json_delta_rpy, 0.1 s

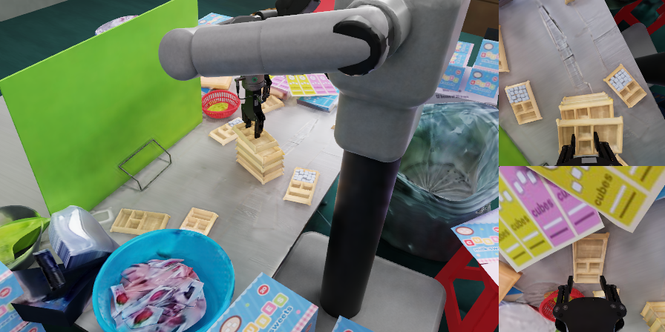R 475 -343 55, 7 14 -99, -89 45 0, 54. L 331 -47 136, 1 0 -100, -87 50 0, 35. Camera -169 837 849, 39 -67 -64, -87 -50 -1

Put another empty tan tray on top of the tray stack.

{"right": {"position": {"x": 1.2, "y": -1.0, "z": -1.4}, "rotation": {"roll": 0.5, "pitch": -0.2, "yaw": 0.1}}, "left": {"position": {"x": -0.8, "y": -2.4, "z": -0.3}, "rotation": {"roll": 0.0, "pitch": -0.1, "yaw": 1.1}, "grip": 0.33}}
